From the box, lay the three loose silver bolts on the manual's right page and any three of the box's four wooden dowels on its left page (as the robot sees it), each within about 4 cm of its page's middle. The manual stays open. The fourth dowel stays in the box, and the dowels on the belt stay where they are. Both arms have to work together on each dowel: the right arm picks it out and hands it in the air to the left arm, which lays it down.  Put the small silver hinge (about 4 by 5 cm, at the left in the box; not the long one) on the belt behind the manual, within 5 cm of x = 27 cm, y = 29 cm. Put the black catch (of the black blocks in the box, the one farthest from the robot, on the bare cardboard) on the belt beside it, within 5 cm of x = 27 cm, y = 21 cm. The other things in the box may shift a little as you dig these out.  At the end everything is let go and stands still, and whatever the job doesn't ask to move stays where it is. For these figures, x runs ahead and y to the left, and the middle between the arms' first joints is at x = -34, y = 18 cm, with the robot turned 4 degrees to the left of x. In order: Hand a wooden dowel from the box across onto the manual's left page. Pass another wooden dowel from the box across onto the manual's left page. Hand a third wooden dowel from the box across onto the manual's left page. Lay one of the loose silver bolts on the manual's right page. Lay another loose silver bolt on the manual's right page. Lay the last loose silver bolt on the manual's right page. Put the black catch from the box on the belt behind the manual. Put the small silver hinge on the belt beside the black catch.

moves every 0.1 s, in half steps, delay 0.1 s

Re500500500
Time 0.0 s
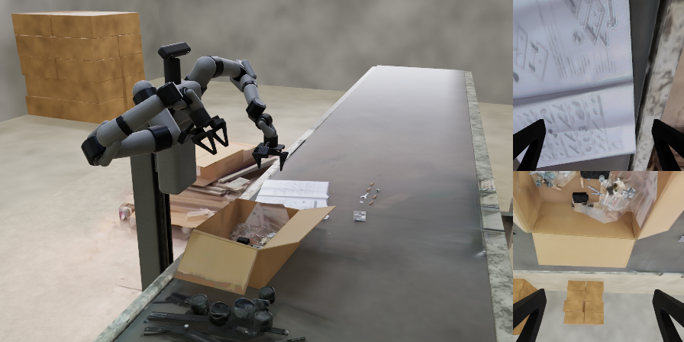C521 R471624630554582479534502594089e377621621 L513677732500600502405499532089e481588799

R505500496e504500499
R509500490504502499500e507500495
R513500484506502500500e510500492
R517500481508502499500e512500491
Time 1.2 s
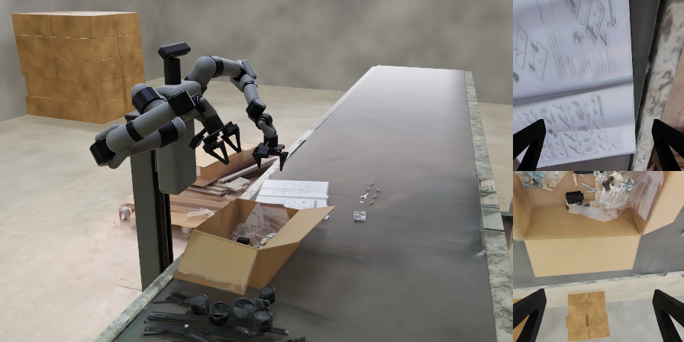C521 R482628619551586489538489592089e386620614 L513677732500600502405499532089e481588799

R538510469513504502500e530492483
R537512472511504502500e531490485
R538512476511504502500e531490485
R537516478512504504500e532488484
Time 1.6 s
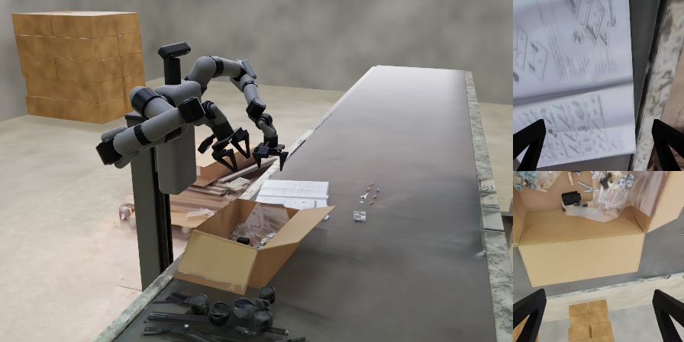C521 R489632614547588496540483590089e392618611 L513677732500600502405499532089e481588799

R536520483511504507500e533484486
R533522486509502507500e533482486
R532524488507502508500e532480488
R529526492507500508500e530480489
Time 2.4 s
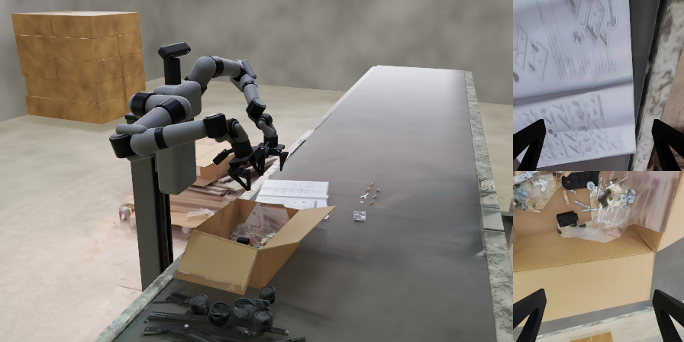C521 R498646612531595505543481588089e404610606 L513677732500600502405499532089e481588799

R507532502500498513500e523474498
R503532503498498513500e523474498
R498530505498498513500e519474499
R495530504498498511500e517476500
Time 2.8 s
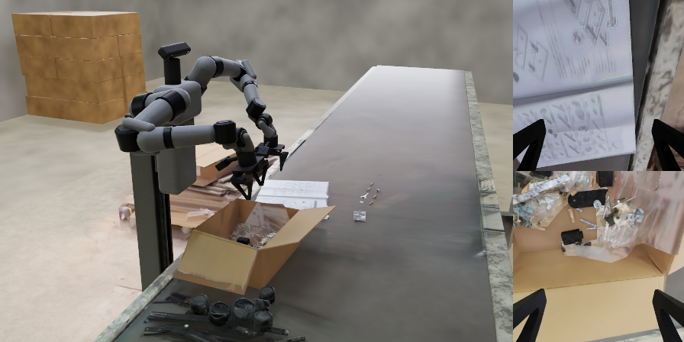C521 R498654613520598506543486589089e408605606 L513677732500600502405499532089e481588799

R492530501496498512500e515476501
R487528500496498512500e513478502
R488524502495498510500e511480502
R487522500495498510500e510480503
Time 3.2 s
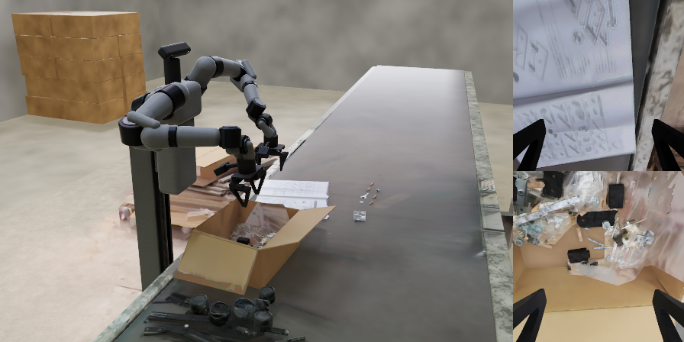C521 R494661614510599504542493591089e410601606 L513677732500600502405499532089e481588799

R485522499497498510500e510482503
R486518497496498508500e508484504
R489514498496498506500e505488502
R490512497498500505500e505492502
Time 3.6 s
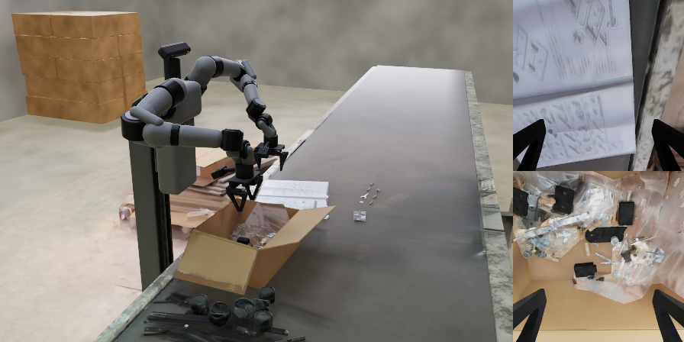C521 R490666614503600501540498592089e411597607 L513677732500600502405499532089e481588799

R493510498499500504500e505494502
R497508497e504496501
Re503500501
hold
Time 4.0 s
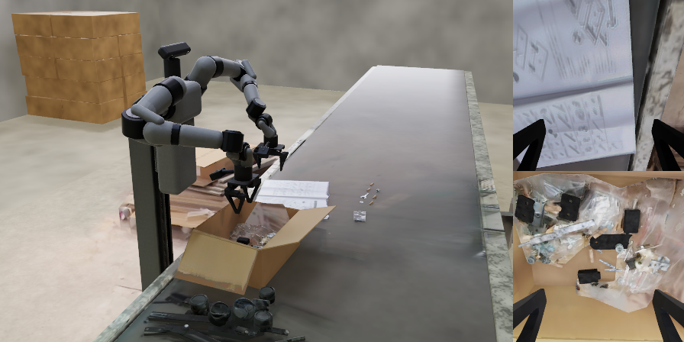C521 R489667614500600500540500592089e412596607 L513677732500600502405499532089e481588799

hold
hold
hold
hold
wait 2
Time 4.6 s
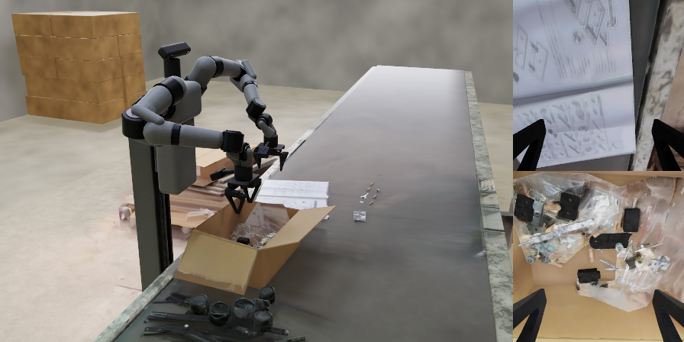C521 R489667614500600500540500592089e412597607 L513677732500600502405499532089e481588799

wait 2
R509522495498500501487
R517546488498498501487
R523564487500498500474
R524570489503498501481
R517550494504498501491
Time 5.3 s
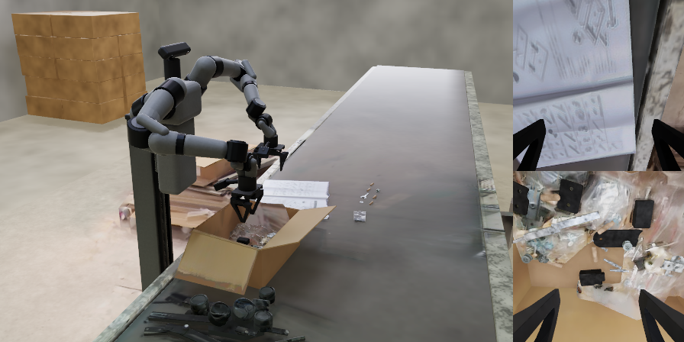C521 R492676611500600498540502592060e416604607 L513677732500600502405499532089e481588799

R518550496504498499483
R521558488502498499482
R516550492501498502490
R511552500503498501489
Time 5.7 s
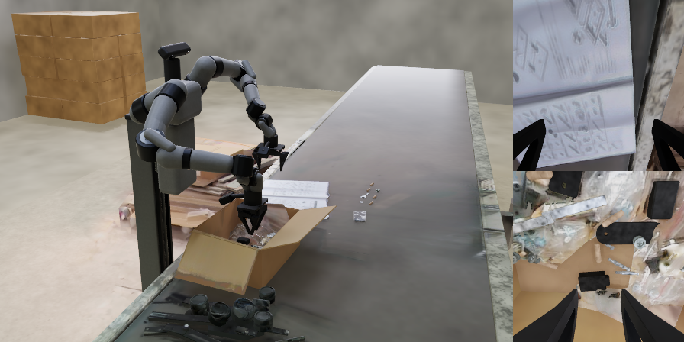C521 R496687607500600499539501592036e421614609 L513677732500600502405499532089e481588799

R516548496502498499488
R512548491502500499493
R503536503e512514509
R504526505e508502504
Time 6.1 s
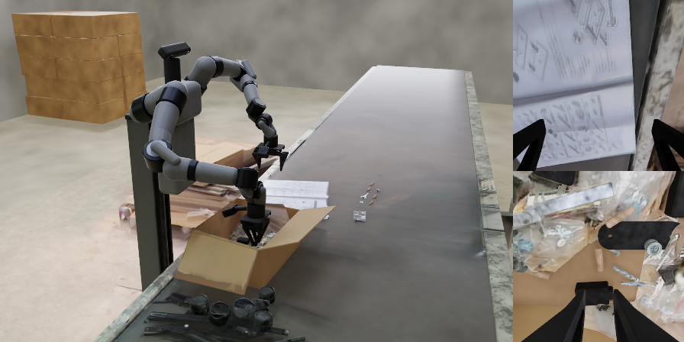C521 R498696606500600499538501593023e425623612 L513677732500600502405499532089e481588799

R506518494
R506516487
R506516500
R499520503
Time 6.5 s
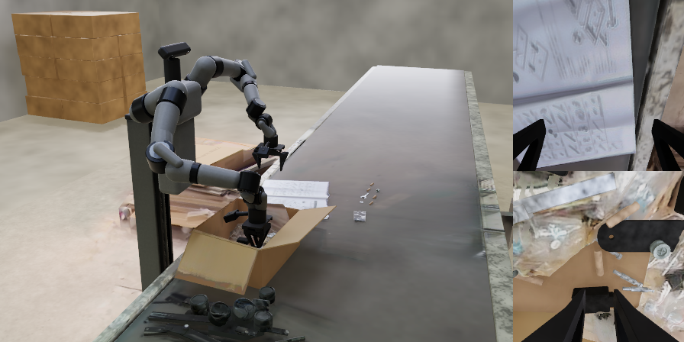C521 R500700605500600499538501593023e427624613 L513677732500600502405499532089e481588799

R498516501e504492501
R499512498e506486498
R501508496
R503506486
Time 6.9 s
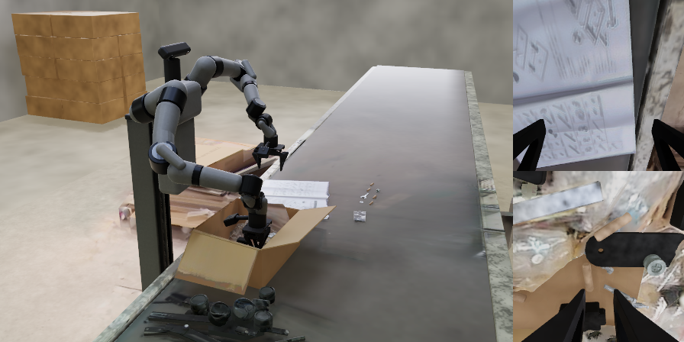C521 R499704607499600501537499593023e428625614 L513677732500600502405499532089e481588799

R504504492
R501502497e504490499
Re501490497
R499500496
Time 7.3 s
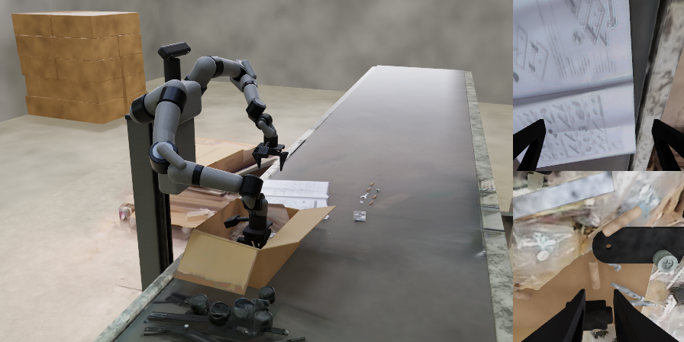C521 R500705607500600501537499593023e429624614 L513677732500600502405499532089e481588799

R500496489
R501496491
R499500496
R497500497
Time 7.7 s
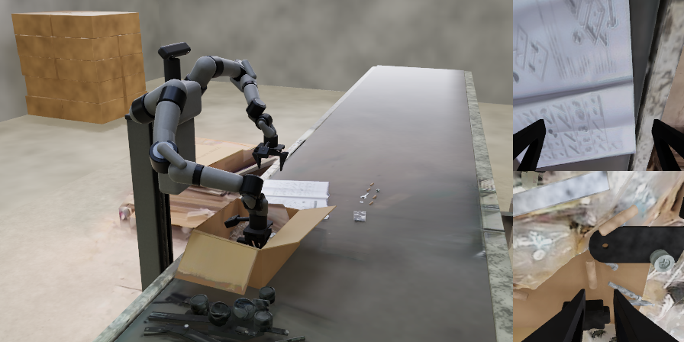C521 R500704606500600501537499593023e429624614 L513677732500600502405499532089e481588799

hold
hold
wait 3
R501512497500500500494
R501526491500500500494
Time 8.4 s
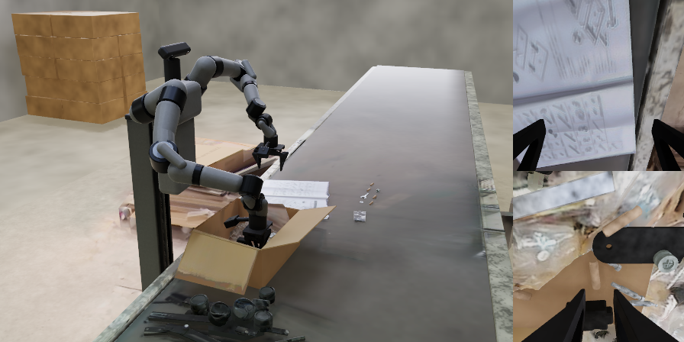C521 R500705605500600500538500593022e429624614 L513677732500600502405499532089e481588799

R500530494
R498530513
R500522517e507496502
R499516509e506486500
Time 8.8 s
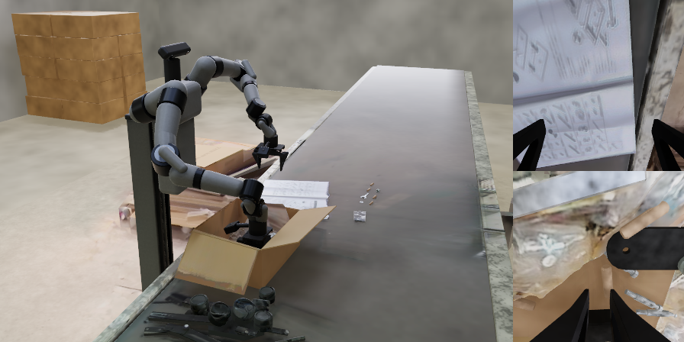C521 R500709604500600499538501592017e430627615 L513677732500600502405499532089e481588799

R496512501
R499506498
R501506502500500500483
R498506501500500500483
